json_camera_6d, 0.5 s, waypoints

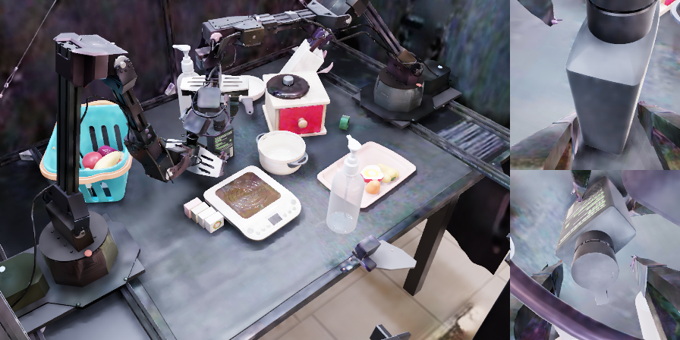R -86 -121 1129, 0 74 68, -100 -2 3, 49. L -97 -43 1175, 46 -21 86, 86 35 -37, 42. Camera 786, 0 -74 -67
{"right": {"position": [-0.086, -0.121, 1.129], "rotation": [-0.036, 0.677, -0.735, -0.999, -0.022, 0.028], "gripper": 0.049}, "left": {"position": [-0.097, -0.043, 1.175], "rotation": [0.220, -0.913, -0.343, 0.860, 0.347, -0.374], "gripper": 0.042}}

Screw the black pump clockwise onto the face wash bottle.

{"right": {"position": [-0.085, -0.123, 1.121], "rotation": [-0.030, 0.670, -0.742, -1.000, -0.028, 0.014], "gripper": 0.050}, "left": {"position": [-0.097, -0.043, 1.175], "rotation": [0.220, -0.913, -0.343, 0.860, 0.347, -0.374], "gripper": 0.000}}
